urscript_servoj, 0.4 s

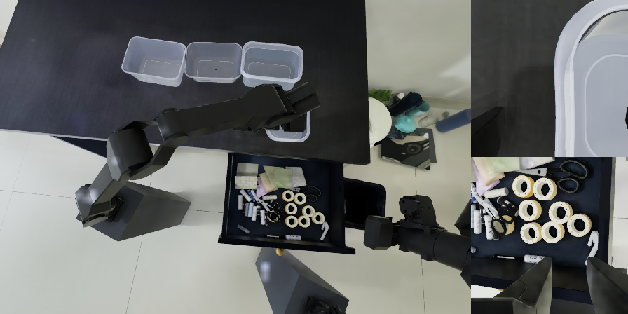R joints -17 90 64 -68 -23 -37, 258 -320 101, 6 38 -92, 34 -87 -34, 19. L joints -40 135 112 -53 -13 -62, 414 10 33, 33 2 -94, 38 -92 11, 67. Camera 148 -13 675, 20 10 -98, 44 -90 0
servoj([-0.2947, 1.5650, 1.1149, -1.1865, -0.3953, -0.6473]) # right
rq_move(198) # right
servoj([-0.7056, 2.3500, 1.9466, -0.9264, -0.2327, -1.0861]) # left
rq_move(57) # left

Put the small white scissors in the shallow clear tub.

rq_move(199) # right
servoj([-0.7891, 2.1121, 1.7614, -0.9040, -0.1837, -0.8368]) # left
rq_move(56) # left
